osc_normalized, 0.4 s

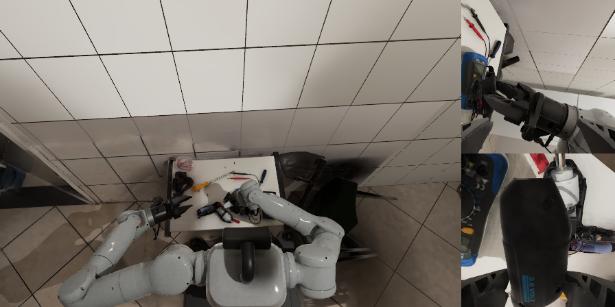R 347 50 113, 21 36 -91, -56 81 19, 43. L 292 220 228, 45 -88 -17, 15 -11 98, 69. Camera -97 35 1384, 48 1 -88, 1 -100 -1

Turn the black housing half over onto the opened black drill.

[-0.023, 0.022, -0.081, -0.303, -0.064, 0.149, 1.00, -0.002, 0.000, -0.002, 0.000, 0.000, 0.000, -0.75]
